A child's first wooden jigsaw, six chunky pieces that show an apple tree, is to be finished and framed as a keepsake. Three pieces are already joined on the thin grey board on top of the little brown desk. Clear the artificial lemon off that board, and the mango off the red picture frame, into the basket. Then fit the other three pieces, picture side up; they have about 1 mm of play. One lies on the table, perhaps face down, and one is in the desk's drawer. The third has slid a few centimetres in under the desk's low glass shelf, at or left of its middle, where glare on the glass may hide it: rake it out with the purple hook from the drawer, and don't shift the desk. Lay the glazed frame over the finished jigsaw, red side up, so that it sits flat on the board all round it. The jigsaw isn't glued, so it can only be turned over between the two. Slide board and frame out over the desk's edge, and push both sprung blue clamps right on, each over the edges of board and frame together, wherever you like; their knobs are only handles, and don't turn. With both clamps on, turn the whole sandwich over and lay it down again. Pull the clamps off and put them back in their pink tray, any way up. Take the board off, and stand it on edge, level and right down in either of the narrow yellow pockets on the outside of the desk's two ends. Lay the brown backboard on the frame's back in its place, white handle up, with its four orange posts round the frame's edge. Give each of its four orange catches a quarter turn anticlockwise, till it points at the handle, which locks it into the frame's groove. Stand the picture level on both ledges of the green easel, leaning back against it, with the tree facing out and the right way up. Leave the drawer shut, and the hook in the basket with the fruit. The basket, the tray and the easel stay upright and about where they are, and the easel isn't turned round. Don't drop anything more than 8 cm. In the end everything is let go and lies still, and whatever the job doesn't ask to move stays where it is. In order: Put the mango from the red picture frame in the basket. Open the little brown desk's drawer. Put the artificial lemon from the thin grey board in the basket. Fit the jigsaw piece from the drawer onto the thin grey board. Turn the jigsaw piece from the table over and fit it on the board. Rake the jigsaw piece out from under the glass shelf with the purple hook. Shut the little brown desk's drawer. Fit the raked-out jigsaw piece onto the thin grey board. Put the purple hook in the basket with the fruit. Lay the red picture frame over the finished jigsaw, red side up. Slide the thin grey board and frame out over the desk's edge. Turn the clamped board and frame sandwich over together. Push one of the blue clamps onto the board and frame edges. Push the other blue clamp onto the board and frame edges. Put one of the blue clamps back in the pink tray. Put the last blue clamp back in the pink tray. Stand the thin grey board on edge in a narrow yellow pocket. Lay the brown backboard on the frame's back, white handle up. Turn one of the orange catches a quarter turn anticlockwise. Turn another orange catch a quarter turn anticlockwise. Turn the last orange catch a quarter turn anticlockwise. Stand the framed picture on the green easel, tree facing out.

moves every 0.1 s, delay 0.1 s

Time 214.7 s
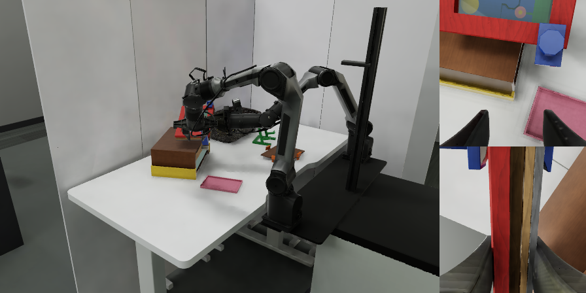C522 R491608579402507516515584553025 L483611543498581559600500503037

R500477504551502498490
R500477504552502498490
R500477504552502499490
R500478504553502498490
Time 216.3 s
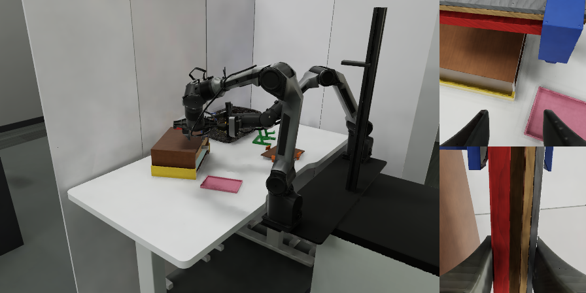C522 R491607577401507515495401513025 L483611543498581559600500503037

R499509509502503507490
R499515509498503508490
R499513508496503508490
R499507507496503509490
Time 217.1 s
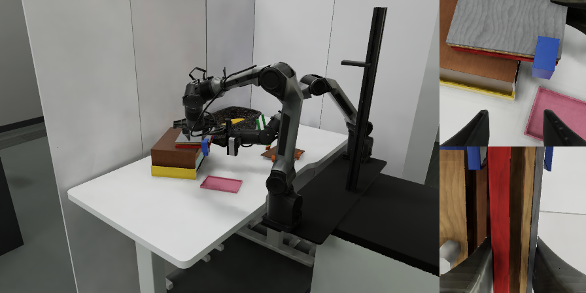C522 R491624578401505516494400496025 L483611543498581559600500503037

R498499505496502506490
R499500505497502505490
R499502505497502505490
R499504505497502504490
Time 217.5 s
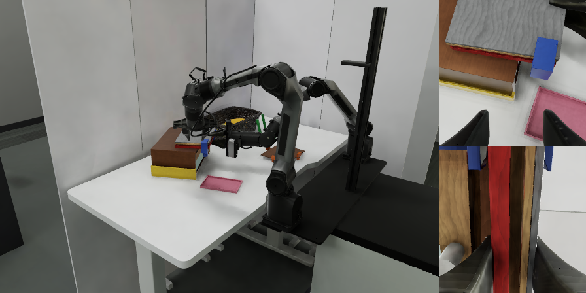C522 R491625578401503516497400497025 L483611543498581559600500503037

R499506505497502503490
R499508505497501503490
R499507505497501502490
R500506505497501501490
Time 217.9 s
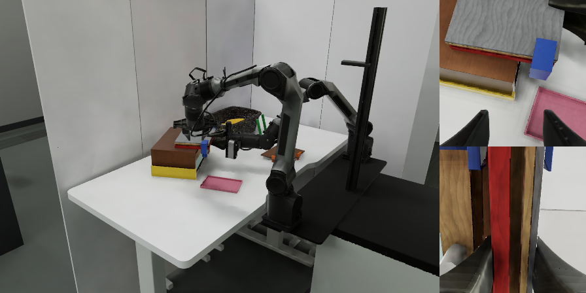C522 R491625578401500516499400497025 L483611543498581559600500503037

R500505505497501501490
R500505505497501501490
R500505505497501501490
R500505505
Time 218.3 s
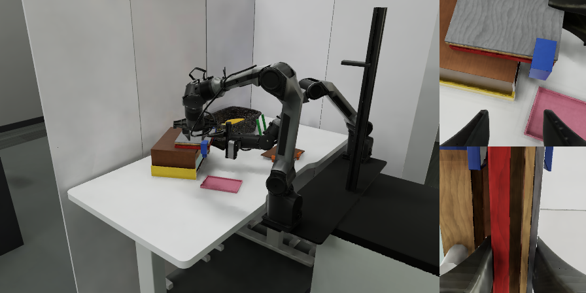C522 R491626578401500516500400498025 L483611543498581559600500503037

R500504504
R500503504
R500503504
R500502503
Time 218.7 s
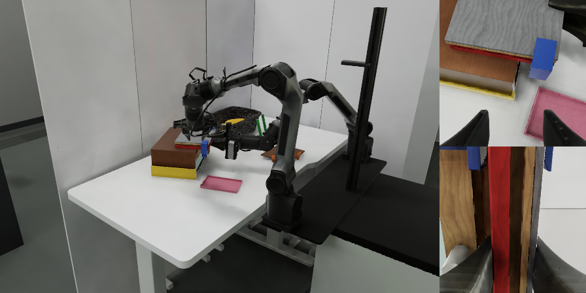C522 R491626578401499516501400500025 L483611543498581559600500503037

R500502503
R500502503
R500502503 L499499515499502499500
R500502502 L497497530498504499500
R500502502 L496498541497506499500
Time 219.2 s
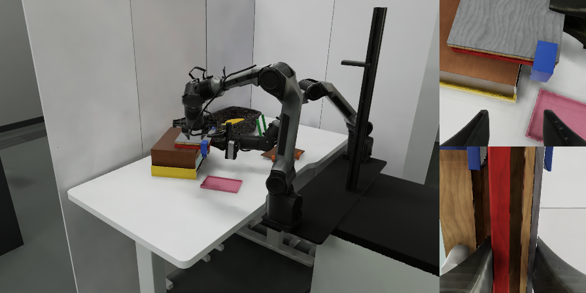C522 R491626578401499516501400500025 L482610546498580560600501502037

R500502501 L498502532497505498500
L501504531496505498500
L503504535496505499500
L504503541496506499500
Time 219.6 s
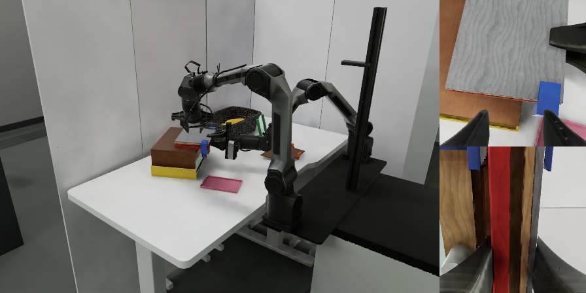C522 R491626578401499516501400500025 L481609558502581558600500495037

L504504531497504499500
L506505531497503500500
L508506534497503500500
L510506541497504500500
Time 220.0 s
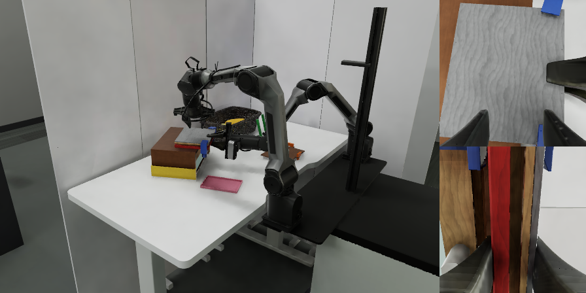C522 R491626579401499516501400500025 L482609569505582556600500490037

L508506530497503500500
L510507530497502500500
L511508533498502501500
L513508538
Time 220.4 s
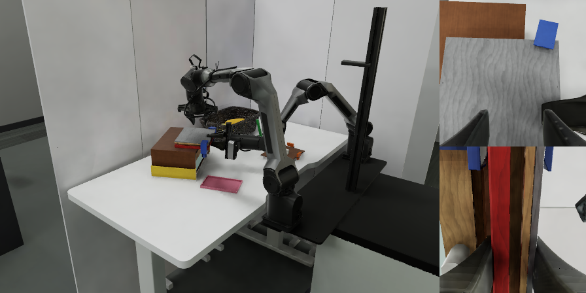C522 R491626579401499516501400500025 L485609580508583555599500486037

L515509541
L514509539
L513509536
L508507525
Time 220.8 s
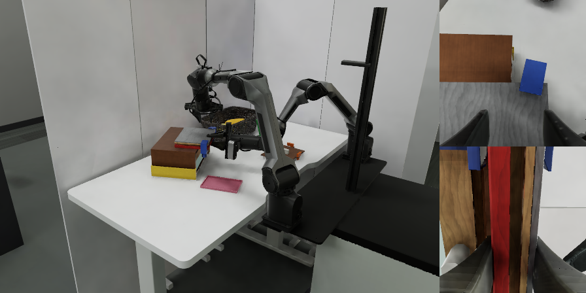C522 R491626579401499516501400500025 L491612593509584553599499484037

L506506521
L504505519
L505505519
L505506517
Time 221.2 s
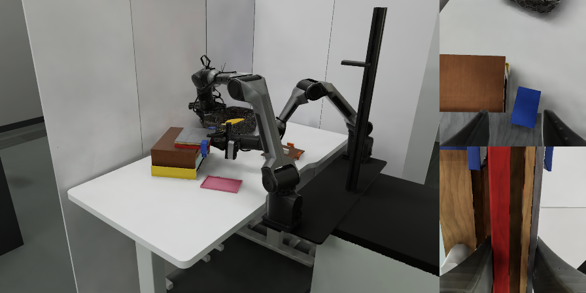C522 R491626579401499516501400500025 L494613599509584553599499484037

L504505514
L503504512
L502504511
L502504511500500501500
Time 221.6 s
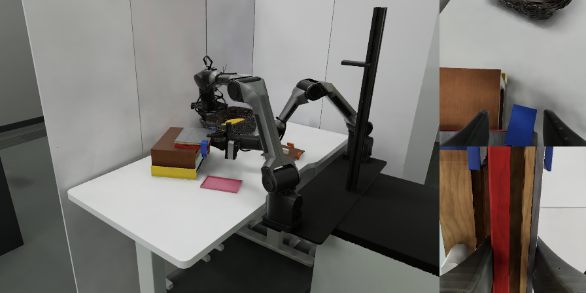C522 R491626579401499517501400500025 L495614603509585553599499485037

L503504511
L503504509
L503504505
L502504502
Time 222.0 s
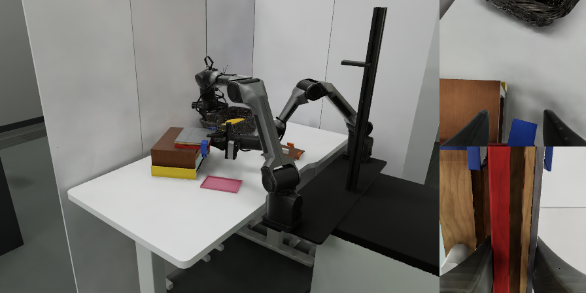C522 R491626579401499517501400500025 L496614606508584553599500485037

L501504501
L501504501
L501504501
L500503501
L500502501
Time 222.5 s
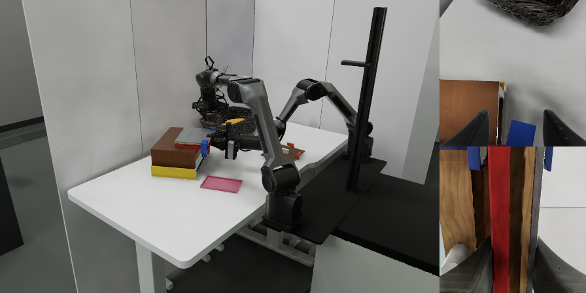C522 R491626579401499517501400500025 L496615606508585553599500484037

hold
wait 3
L501507501501503500500
L502513502501505500500
L502518502501507500500
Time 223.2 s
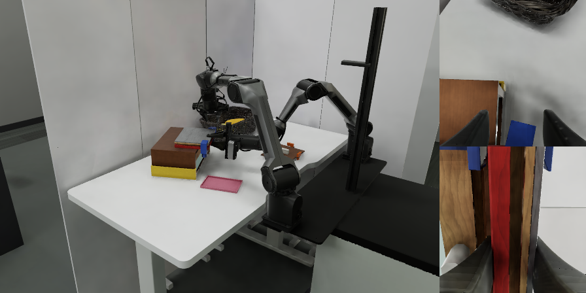C522 R491626579401499517501400500025 L496616606508585552599500484037

L502519501501507500500
L501514501501505500500
L500510500
L498509500
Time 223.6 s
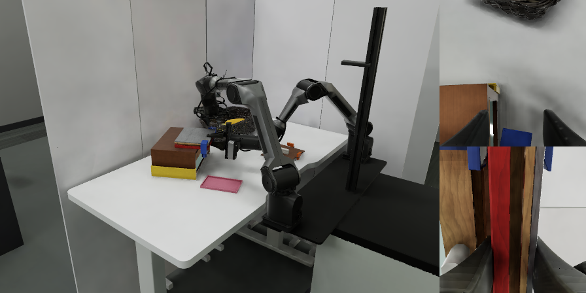C522 R491626579401499517501400500025 L498621607512585552597501476037

L498510500
L498511500
L498511499
L498509499
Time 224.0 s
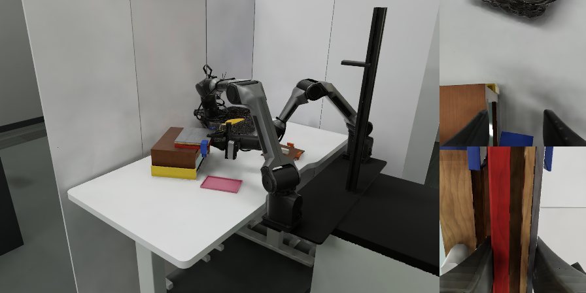C522 R491626579401499517501400500025 L498623607512585552597501476037

L498505499
L498503499
L498502499
L498502499
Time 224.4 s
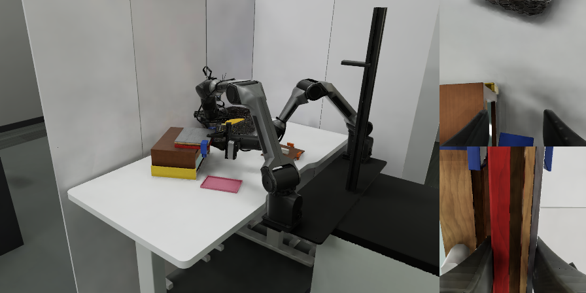C522 R491626579401499517501400500025 L498625607512585552597501476037

L498502499
L498502499
hold
hold
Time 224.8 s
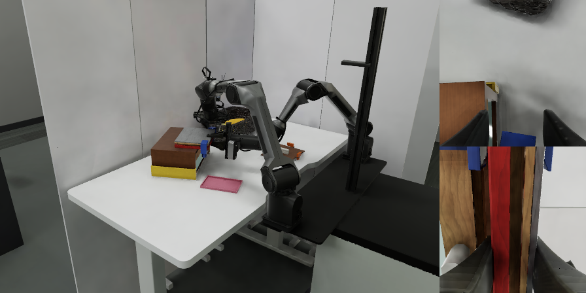C522 R491626579401499517501400500025 L498625607512584552597501476037

hold
hold
L500500500500500500473
L500500500500500500473
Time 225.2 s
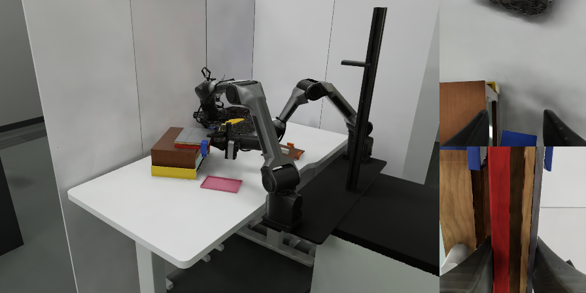C522 R491626579401499517501400500025 L497625606512584553597501476031

L500500500500500500485
L500500500500500500490
L500500500500500500490
L500500500500500500490
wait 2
L504500505
L508499511499501499490
L508499516
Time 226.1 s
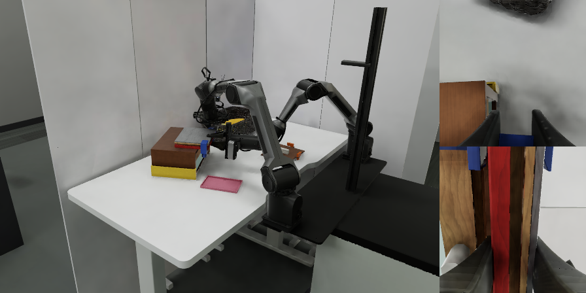C522 R491626579401499517501400500025 L497625607512584553597501476021

L510499519
L512498518
L511497515
L508496511
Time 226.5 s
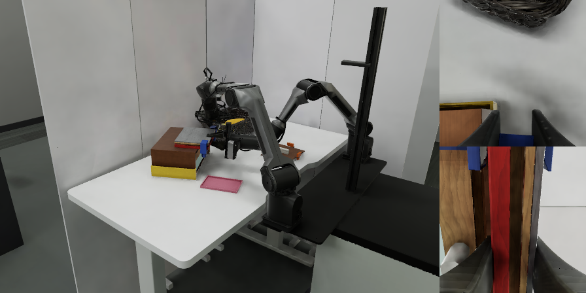C522 R490626579401499517501400500025 L499626613513584553597500476021

L506496506
L505497505
L506497506
L507497508
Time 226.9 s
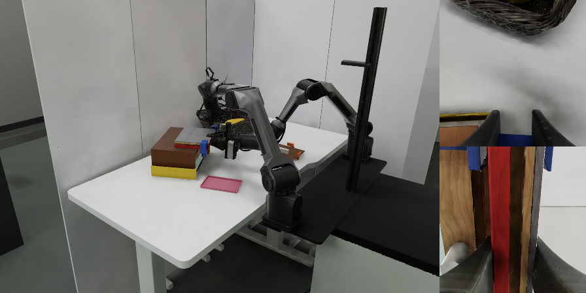C522 R490626579401499517501400500025 L500626615513584553597500476021

L507497508
L506497506
L505497502
L504496500
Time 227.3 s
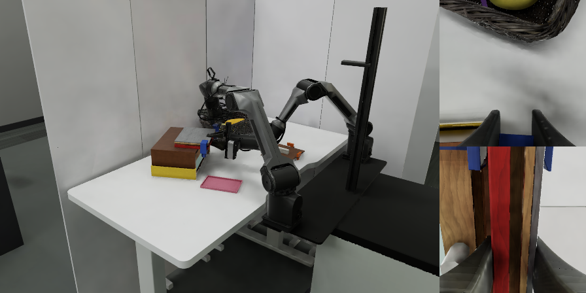C522 R490626579401499517501400500025 L501626618513584552597500476021

L503496500
L503496500
L503496500
L503497500
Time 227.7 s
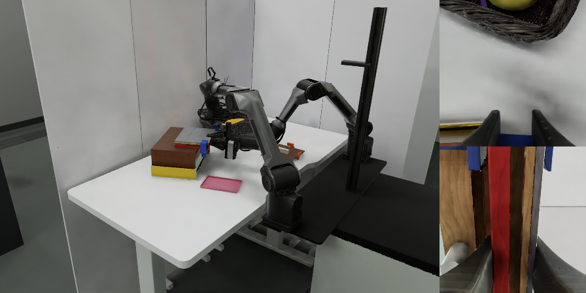C522 R490626579401499517501400500025 L502626618513584552597500476021

L502498500
hold
hold
hold
